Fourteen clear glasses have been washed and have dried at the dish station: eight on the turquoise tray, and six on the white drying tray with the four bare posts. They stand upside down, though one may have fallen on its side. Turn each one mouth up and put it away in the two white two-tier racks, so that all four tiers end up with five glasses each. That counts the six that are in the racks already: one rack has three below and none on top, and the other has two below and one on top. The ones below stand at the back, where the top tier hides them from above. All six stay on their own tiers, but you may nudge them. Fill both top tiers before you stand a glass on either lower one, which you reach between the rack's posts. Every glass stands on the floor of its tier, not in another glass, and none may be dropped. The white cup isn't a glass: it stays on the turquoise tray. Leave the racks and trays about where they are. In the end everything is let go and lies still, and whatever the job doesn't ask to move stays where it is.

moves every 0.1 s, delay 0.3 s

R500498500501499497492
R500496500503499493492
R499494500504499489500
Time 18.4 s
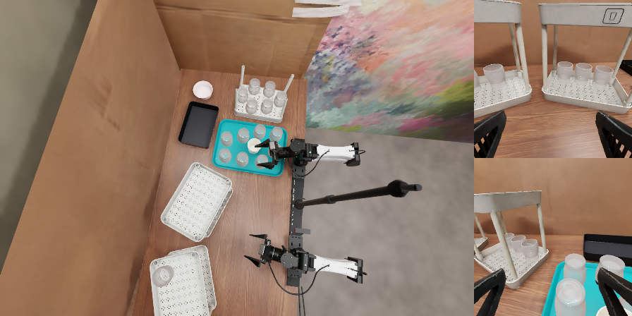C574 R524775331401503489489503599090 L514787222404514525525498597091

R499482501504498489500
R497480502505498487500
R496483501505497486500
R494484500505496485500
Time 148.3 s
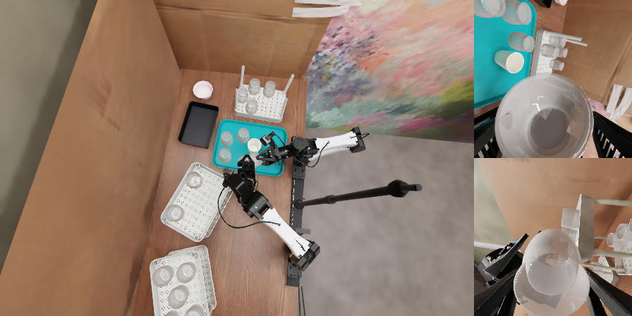C574 R519748319406484471481598506059 L513746309507552585488416553078

L501501500499500500474
L501501499499500500483
L501501500499500500483
L501501500499500500483
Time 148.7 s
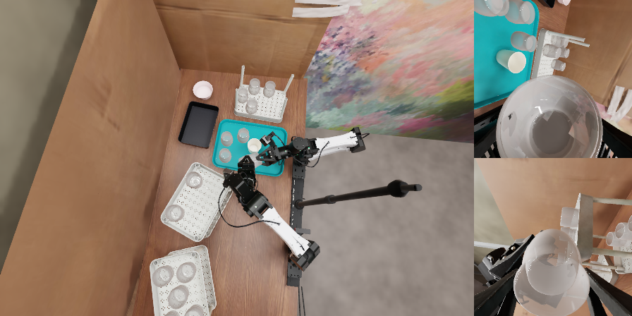C574 R519748319406485471482598506059 L514747310508553584487417554070

R500498500500501501523
R500498500500501501523
R499499500500501500517
R499503501 L501496501
R499502501 L501496501
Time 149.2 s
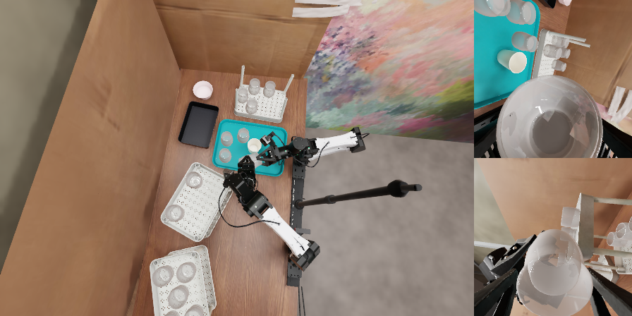C574 R519747319406483470481598506073 L514748309507554584486417555071

R499502501 L501496501
R505506503 L491490497503502502490
R512509505501500498500 L482484493504503503490
R521511508 L479478485503501510490
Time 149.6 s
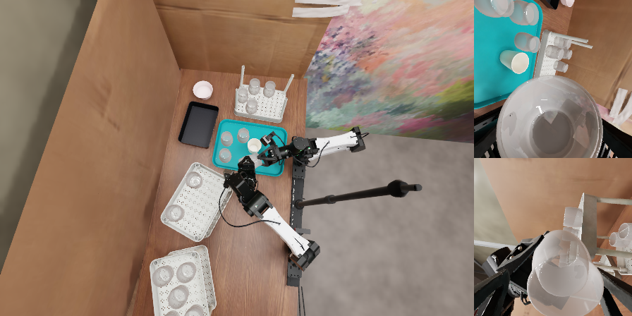C574 R519747319406483471480598505082 L514748309507555583486418555071

R527513508 L476473477501497518490
R516509513506501494500 L482481473498496520490
R502508516511504489500 L488485473496497521490
R490510519513504484500 L493482471496498522490
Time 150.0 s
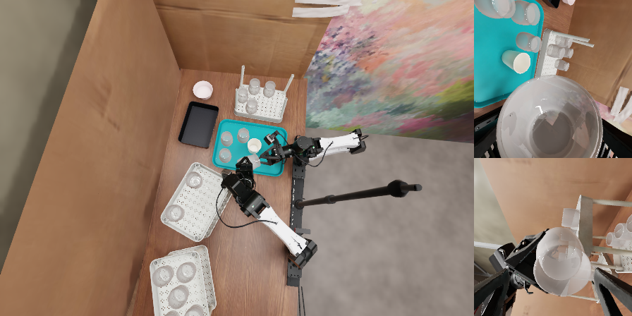C574 R525747321405483473480598506082 L511749308508556582488419557071

R486515519512504482500 L495481469496498522490
R483522522511503480500 L494481469495498522490
R483524524510503479500 L492483468495498521490
R485522529509503479500 L491483468494498521490
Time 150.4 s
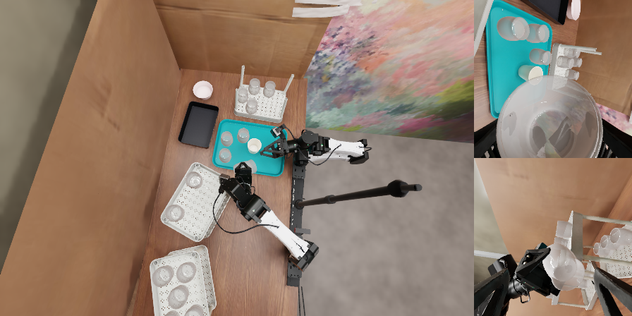C574 R527746329402494482491598517082 L508750302498563578499422563071

R487521531508502479500 L491484467494498521490
R491516520505500486500 L493484475496498517490
R493515520504499488500 L494484475496498516490
R495517526504500486500 L493484474496498516490
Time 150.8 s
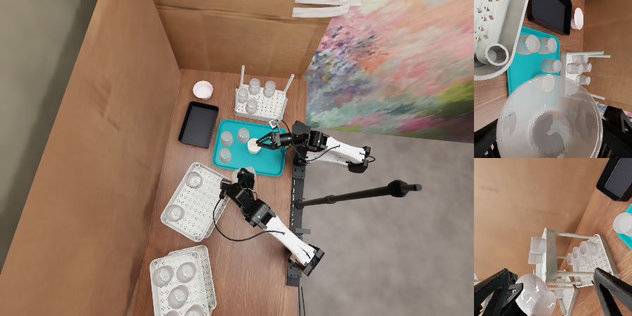C574 R523750341402519493517595526082 L507749294487568573512428569071

R495516526503501486500 L494485475497498515490
R496517528502500486500 L493483474497498516490
R498516531502500486500 L493483473496498516490
R499514532503501487500 L493483474496498515490
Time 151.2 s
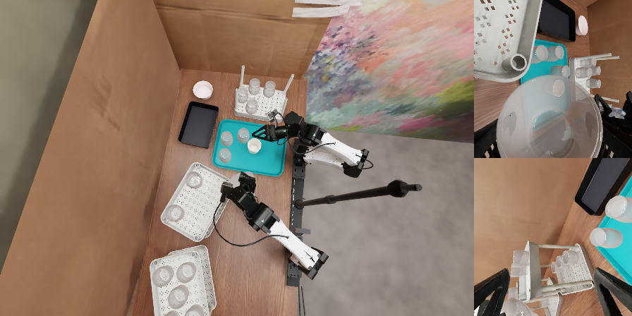C574 R521752350406534500532590530082 L506749289479570568521435573071

R501515532503500487500 L492483474496498515490
R503519535503501485500 L492484475496498515490
R505516539504502486500 L492484475496497516490
R503514528502501490500 L493484479498497513490
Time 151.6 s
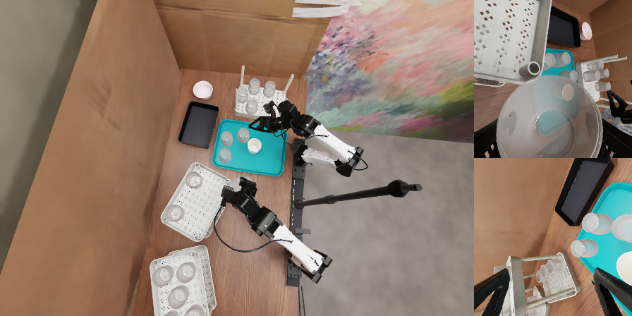C574 R520756362413549506548582530082 L504747284471570565528441576071

R506515529502501489500 L492482479498497514490
R509516533502501487500 L490481478498497515490
R511518541502501485500 L490481476497497516490
R509518530501500488500 L492482480499497513490
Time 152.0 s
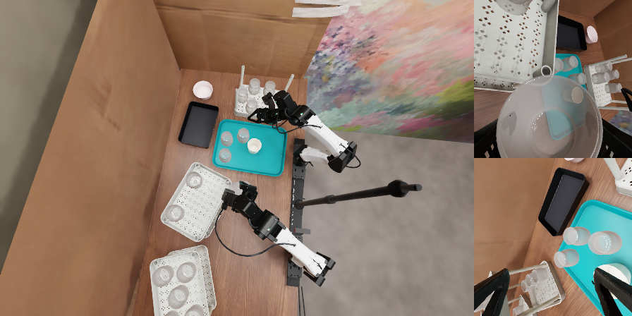C574 R520758373420559511559574532082 L503747280465571561533448579071

R510517529502500488500 L492482479498497514490
R513517532502500487500 L492482478497497514490
R515519540502501485500 L491482476496497516490
R518522542501500484500 L490481475496497517490
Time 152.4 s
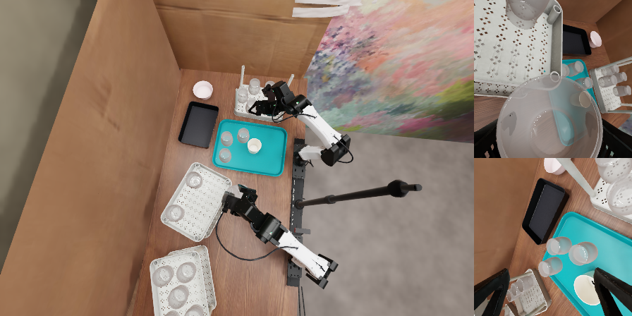C574 R523760384429569514569564533082 L501746276458569559537454581071

R519523541501499483500 L491481474496497517490
R520522540502499483500 L491482474496497516490
R522522539502499484500 L491482474495497516490
R524523539501499484500 L491481475495496516490
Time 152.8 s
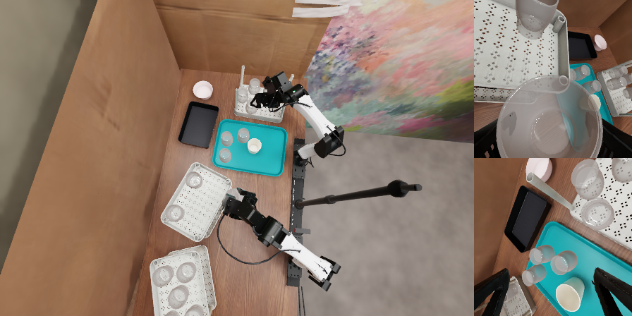C574 R526762397440578518578553534082 L499745272452567556542462582071

R525523539500499483500 L492481475495496517490
R525525538499499483500 L492481475495496517490
R527525537499499483500 L492482474494496516490
R528526536499500484500 L492482475494496516490
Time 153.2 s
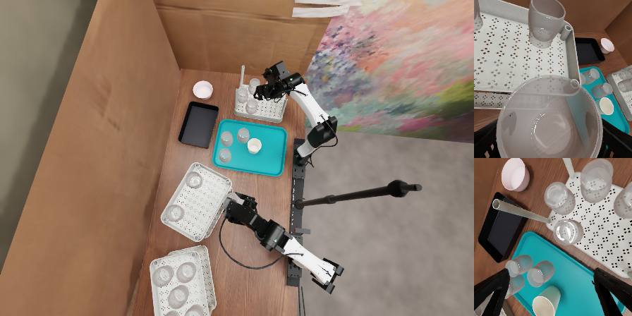C574 R532765410452585521585538537082 L497744268444565552546471584071

R528527535499500484500 L492483476494496516490
R529529534498500483500 L493483478494496516490
R527529530496500484500 L493484479494496514490
R525531527496501486500 L491484481495496514490
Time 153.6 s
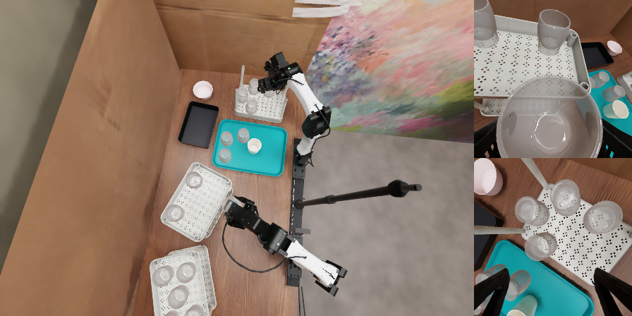C574 R538769423466591524589523539082 L495743264437561549549481585071

R522531523496501488500 L490484483495496513490
R520530518496501490500 L491484484496496512490
R518527515496502492500 L492484485497496511490
R515524512496502494500 L493484485497496510490
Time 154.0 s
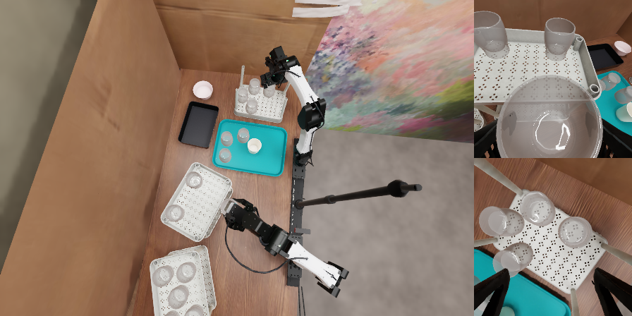C574 R544775434480595525591509540082 L493742261432557546550491586071

R511523509496502496500 L492485487498496508490
R507524506495502498500 L490484489500496507490
R506524503495502498500 L488484491500496506490
R506525502494502499500 L487485493501497506490
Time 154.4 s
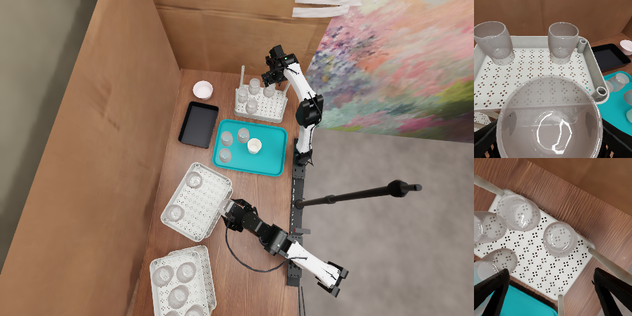C574 R547779439487596526592502540082 L491742260429555544551498586071

R506526501494502499500 L485484495501497506490
R506528500494502499500 L485481495501497506490
R506528498493503499500 L487479495502497506490
R508528494492503498500 L490476494502497507490
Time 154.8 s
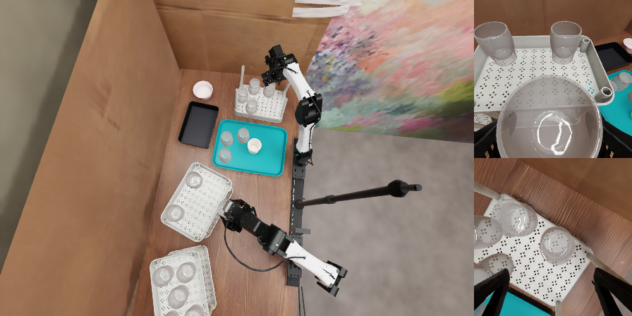C574 R547780441487595527591501541082 L490743260429556543551499586071

R508529492491503498500 L492475493503497507490
R508528492491503498500 L493475493503497507490
R508528491491503498500 L493476493503497507490
R508528492491503498500 L493476493503497507490
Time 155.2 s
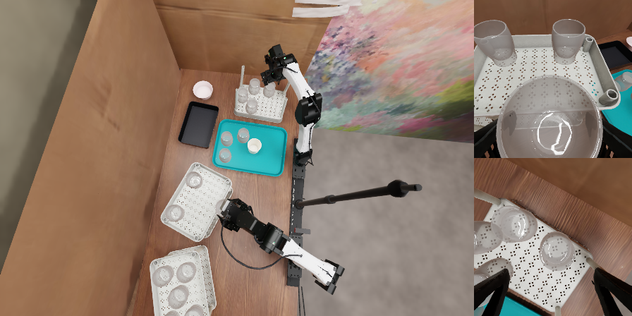C574 R546780443487595529591500541082 L488744261429556542551500586071

R508528491490502498500 L495479494502498506490
R507523493492502499500 L498487495501498504490
R505514495495502500500 L500493497
R501505496497501501500 L501496498
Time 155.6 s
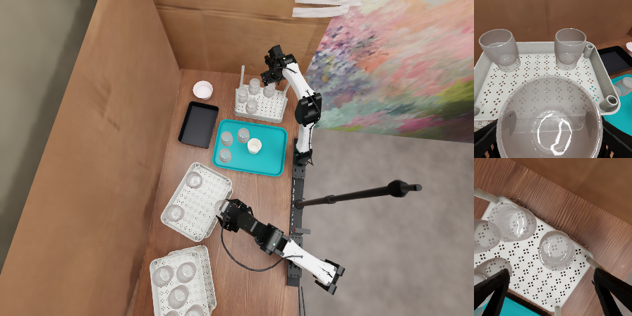C574 R547783442488595527591500541082 L486741260427553542550500587071

R499501498 L501496498
L501496498
L502496499
L502497499
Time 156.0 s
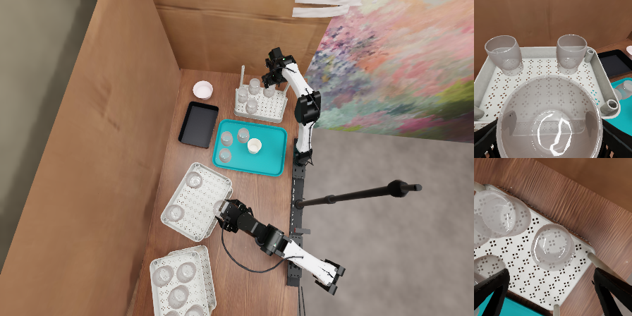C574 R549788441490597523592501539082 L486739260425552542549501587071

L502497499
hold
hold
hold
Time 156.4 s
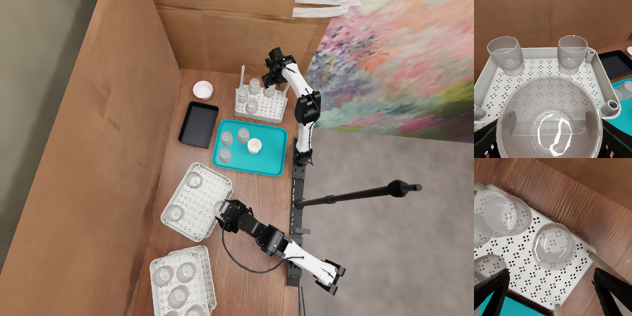C574 R548788441489597522592501539082 L486738259425551541549501587071

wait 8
R500506501 L490502504
R499512502 L481503507500502500490
R499516503499500499500 L468507511
R500516503 L459513513499503499490
R499512503 L464516514499504498490
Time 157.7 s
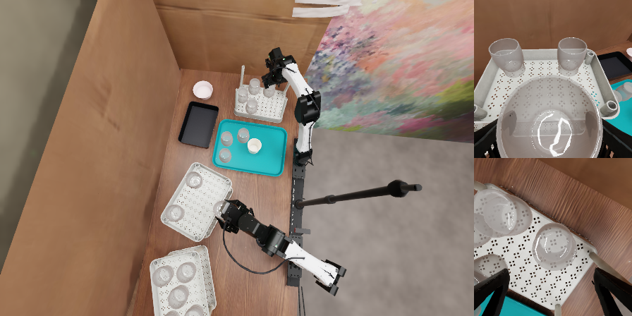C574 R548788441489597522592502539082 L485737259424550541548501588071

R499510503 L466520514499505498490
R499510503 L466520515500505498490
R500511502 L469519514500504499490
R500513502 L469524513499504498490
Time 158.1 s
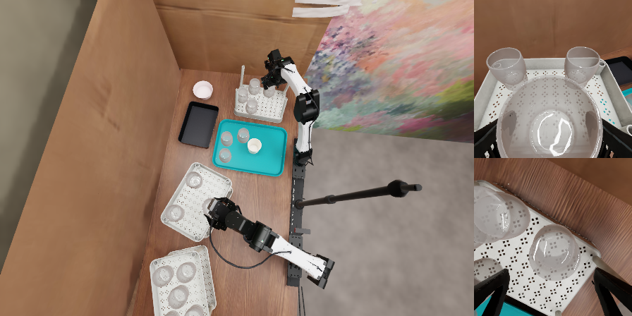C574 R548793442489597521592502539082 L474740262423550541548501588071

R500514503 L468527513499504498490
R499515503 L473534510499503497490
R500515503 L481544507498503495490
R500511502 L491540505498503494490
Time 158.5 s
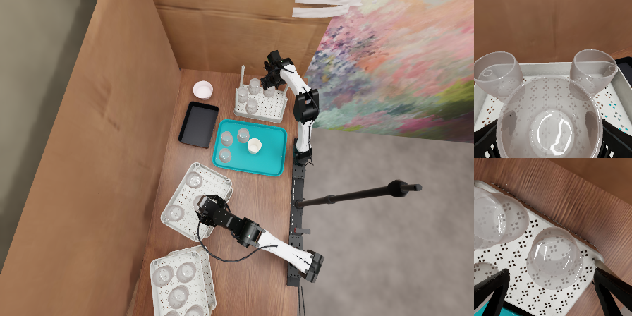C574 R548796443489597521592502539082 L464745265424550542549501587071

R500510502 L496536503498503494490
R499510503 L498533503498503495490
R499507503501500500500 L498524503499502496490
R500504502 L499519502499502496490
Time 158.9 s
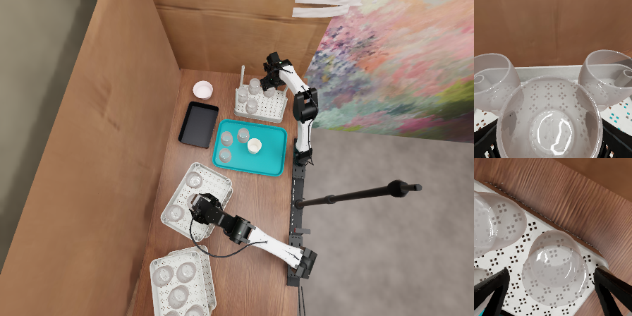C574 R547800444489597521592502539082 L458751267424549543550501587071

R500501501501500500485 L499519502499502496490
R500501501501501500485 L499519502499502496490
R500501501501501500492 L500519502499502496490
L500519502499502496490
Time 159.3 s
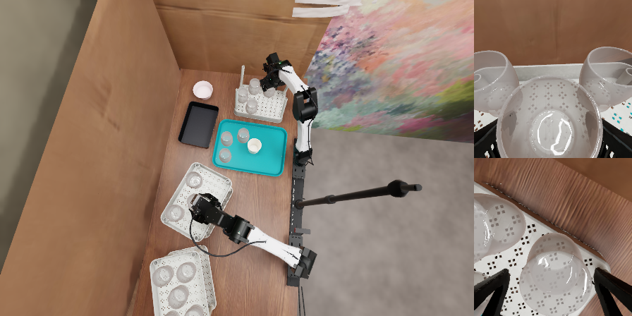C574 R547801444489597521592502539078 L457752267424548543550502587071

L500520502499502496490
L500519502499502496490
R500499500501500500474 L499516501499502496514
R500499500501500500474 L500509501499501498510
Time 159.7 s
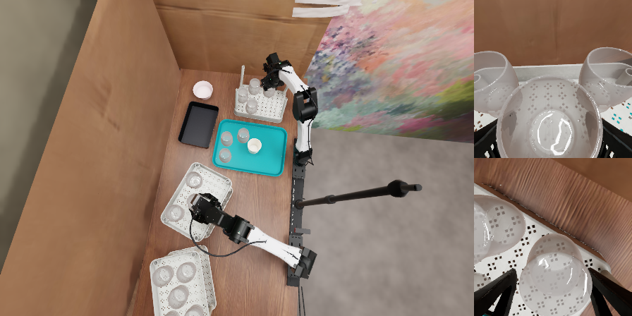C574 R547801444489597521592502538067 L457752267424548544550501586071

R500499500501499500482 L500505500499500499507
R500498500501499500482 L500505500
R500499500501500500482 L500505500
R499498499 L500505500
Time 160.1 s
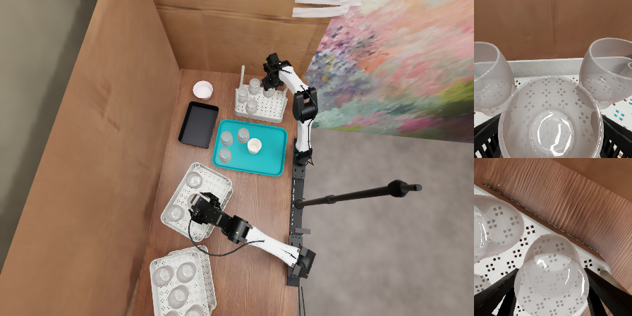C574 R547802445489597522592502538060 L457755268426550545552500586081

R499484501502499501490 L509499495
R498469503503499501490 L517492490
R497467504503499501490 L517490490
R494454507506499504490 L519476488
R492444508508499506490 L522469486502500503500
R492439503507499507490 L524470484
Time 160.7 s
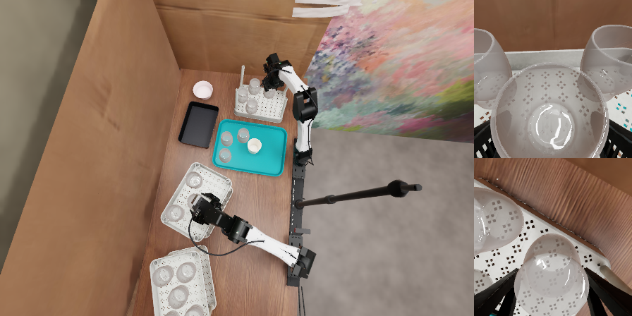C574 R548801443491598519592502538060 L459758267428553544552500585081

R491442491505500511490 L527474487505500499510
R491447479504501513490 L531479490508500496510
R492450469503502514490 L532483492510500493506
R487450465504502515490 L530485495512500491500
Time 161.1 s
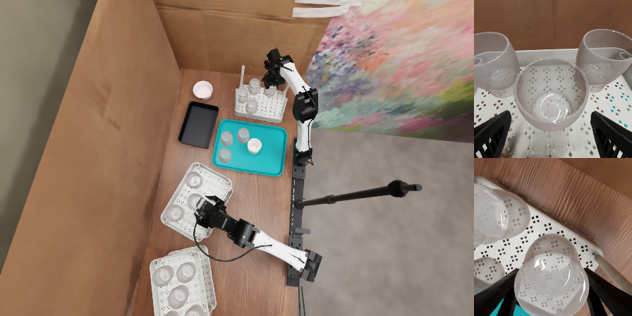C574 R548793442489598517592504538060 L464752263427553544552500586083

R481454464504501516490 L527486498512500491500
R476457463504499516490 L526488500512500491500
R478464471504499514490 L520489500510500493500
R475464470504499515490 L520488501510500493500
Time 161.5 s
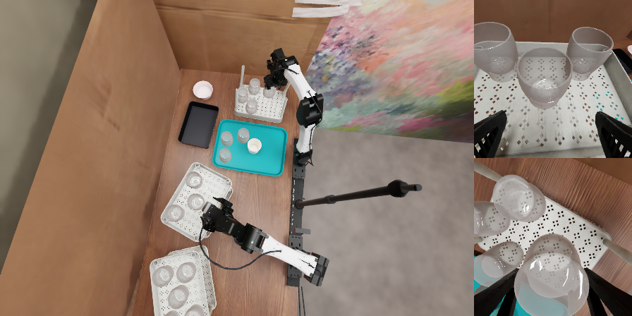C574 R547783433480597516593514535060 L472749261432556548552491585090

R475464467504499516490 L521487501511500492500
R475463461504500516490 L523485502511500491500
R473461459504500517490 L523478503512500492500
R473462458503500518490 L521472504513500493500
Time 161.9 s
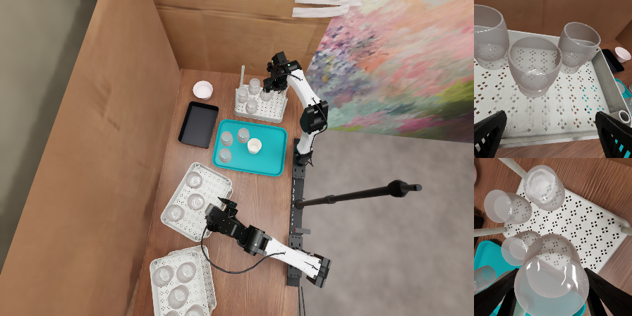C574 R542778424470594517591523534060 L477749262437558552551480584090

R473465458502500518490 L519465505514500495500
R473468457502499518490 L518464506514500495500
R473470455501499518490 L519467506514500494500
R475471455501499518490 L519472506513500493500
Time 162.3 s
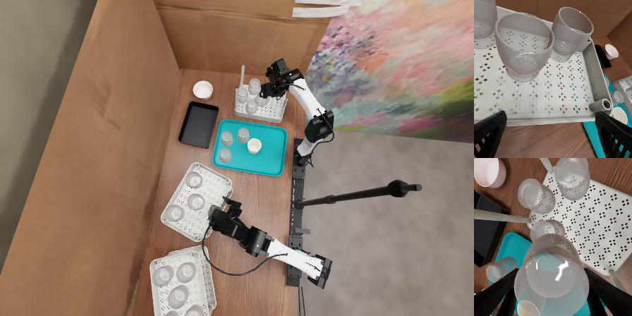C574 R536772412458589519588534533060 L483750263445561557548467582090

R476472454500499518490 L519476507512500491500
R476473454499499518490 L518477508512500491500
R477474454499498518490 L516478509511501491500
R478475454498497518490 L516480510511501490500
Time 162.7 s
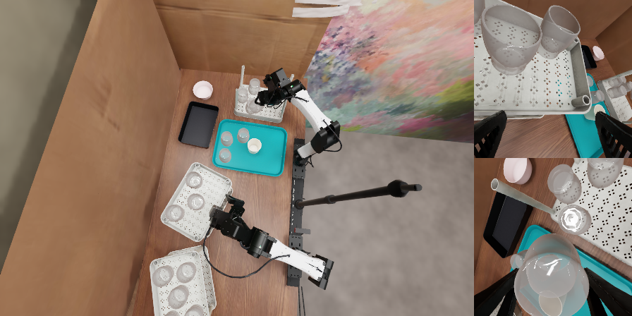C574 R530767400446582519582546533060 L487747265451561562544455578090

R480475452497497518490 L515481511511501489500
R481476453497497518490 L514484511510501488500
R483476452497497518490 L515485512510501487500
R485477452497497518490 L516485513510502487500
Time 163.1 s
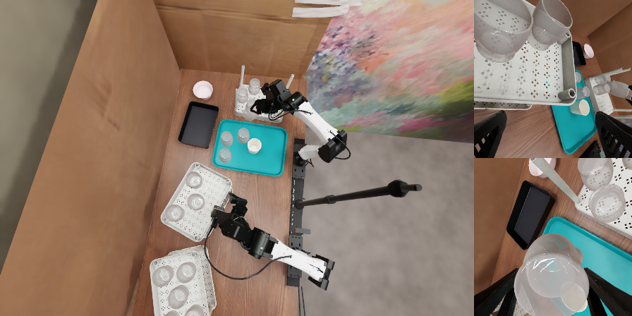C574 R523764387435574518574558534060 L491745267458561567538444574090

R488479457497498516490 L515484513510502489500
R490479459496498516490 L517483515510502489500
R490479459496497516490 L519483516509503487500
R492479460496497516490 L519483516509503487500
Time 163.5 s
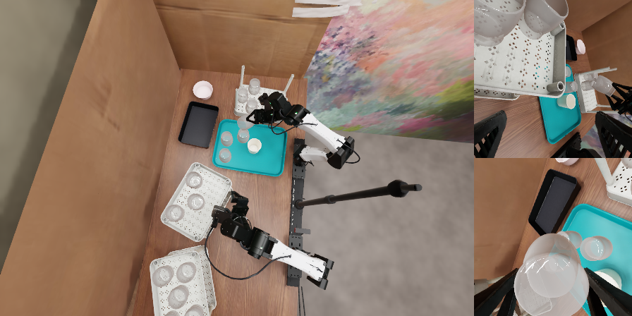C574 R517762373423563513563570535060 L495744269467561572530435569090

R494477459495496517490 L518483516509504487500
R496476459494496518490 L520483516509504487500
R497477464495497516490 L518483515508503488500
R500477463494496516490 L519482515508503487500
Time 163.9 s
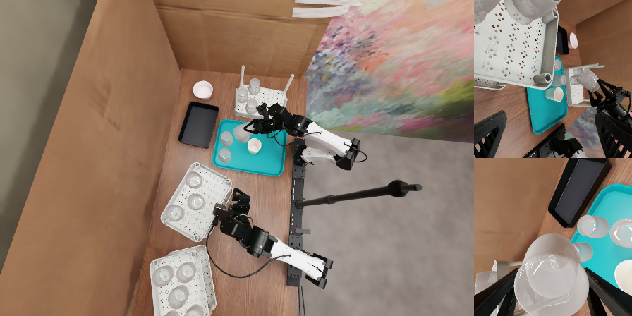C574 R513760359414551505550580535060 L498742272475560576522427564090

R501477462493496517490 L519482514509503486500
R502478468494496515490 L517483512508503487500
R505476468493496516490 L518483512508503486500
R506475467493496518490 L520482513508504485500
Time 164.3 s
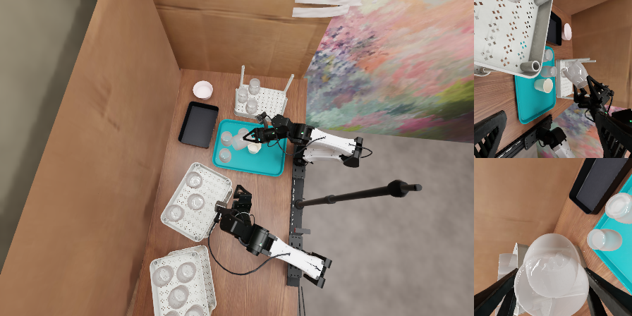C574 R511757346407537496534588532060 L502740275485558580513421559090

R507476473494497515490 L518483511507503487500
R509476474493497516490 L518484510508503486500
R509475475493497517490 L517485509508503485500
R509478480495498514490 L515487508506503488500
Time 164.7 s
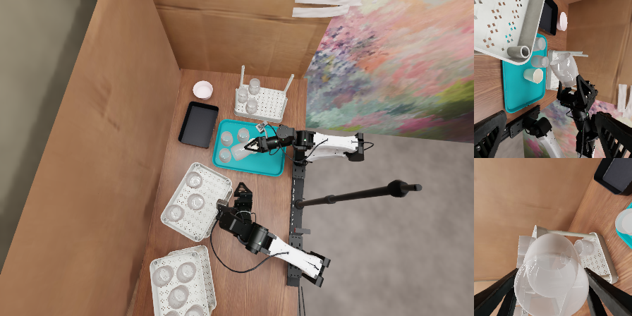C574 R511754333404523486518594528060 L506738278494554584502416555090

R511479484495499513490 L515490510506503488500
R511478487494500514490 L514492512505503488500
R512477486494499514490 L514493513505503488500
R510479491495500512490 L512495511504503490500
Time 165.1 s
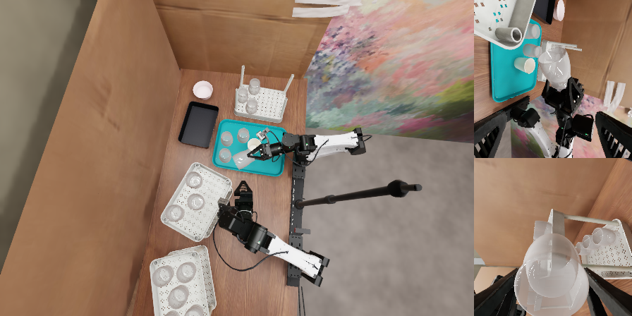C574 R512752324403510478505597522060 L509736279501550586492414550090

R510481494496501510490 L508498511503502493500
R510481496496501509490 L507501511502502495500
R510479496496501510490 L506505512500502495500
R510479497496500510490 L505506511500502495500
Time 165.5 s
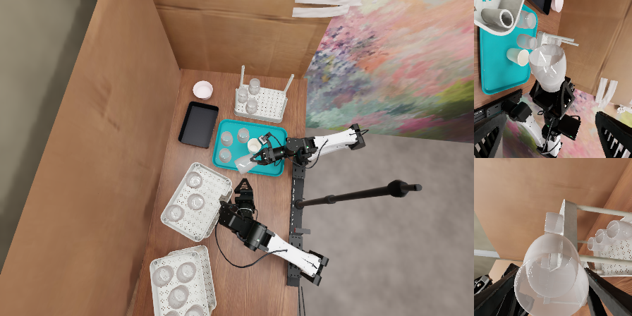C574 R515751319403500475495598518060 L511735282506547588486413547090

R510481497496500509490 L504506511500501496500
R510481497496500509490 L504506510499501497500
R509481496496500508490 L505506509499501496500
R507482499497501507490 L503505506499500497500
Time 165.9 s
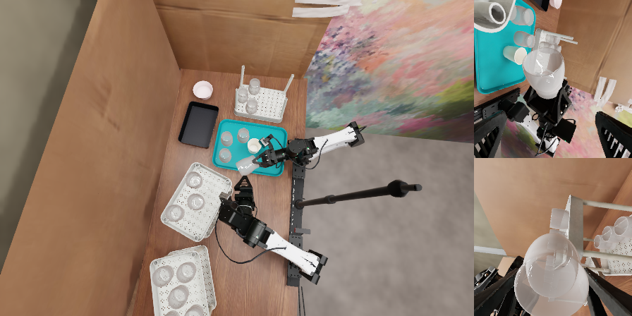C574 R516750316404494474490598515060 L511736285508546589485413546090

R506482502497501506490 L503504504
R506482503498501506490 L503503503
R506482502498501506490 L503502502
R505483502498501506490 L503502502
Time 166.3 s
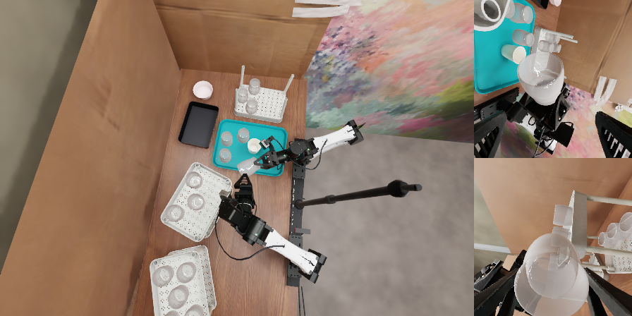C574 R517750315404491473487598512060 L511737287510545589484413546090

R505483502498501506490 L503501502
R505486502499501505490 L503501502
R503490501 L502501501
R502493500
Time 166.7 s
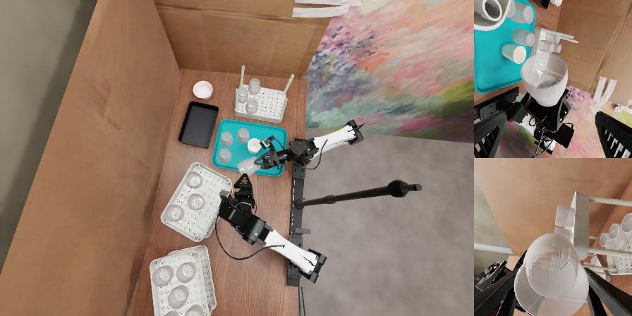C574 R518748315404489473486598511060 L512737287510546588484413547090

R501494500
R501494500
R500495500
R500495500
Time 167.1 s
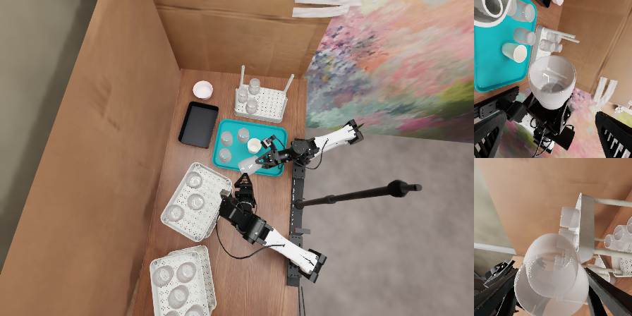C574 R518747315404487474484598511060 L512738288510546588483414547090

R500495500
R500497500
R500497500
R500497500
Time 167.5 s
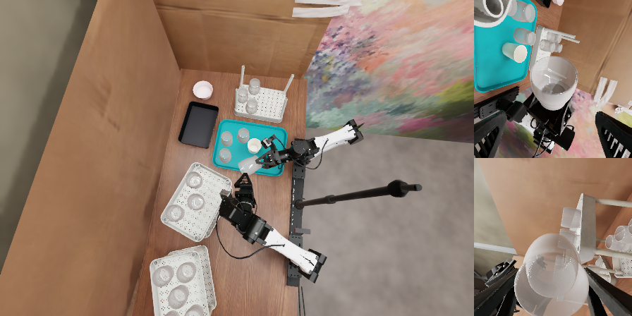C574 R518746315404486474483598511060 L512738288510546588482414547090

R500497500
R500497500
R500498500
hold
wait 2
